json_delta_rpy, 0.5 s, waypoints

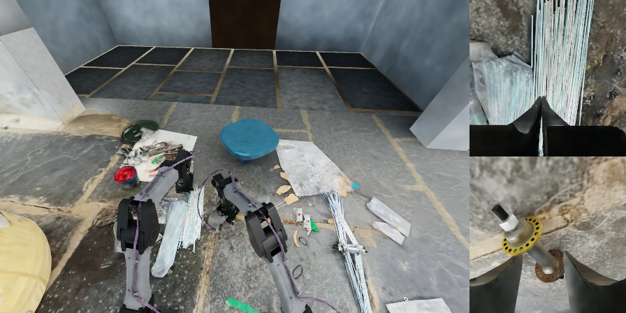R 415 -28 35, -1 0 -100, 53 85 -1, 44. L 468 193 91, 32 2 -95, 7 -100 0, 0. Camera -44 -53 876, 70 2 -71, 3 -100 0

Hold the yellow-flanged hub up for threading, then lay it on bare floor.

{"right": {"position": {"x": -3.7, "y": -4.8, "z": -8.8}, "rotation": {"roll": -0.3, "pitch": 0.4, "yaw": -0.2}, "grip": 0.52}, "left": {"rotation": {"roll": 0.0, "pitch": -0.1, "yaw": 0.0}}}
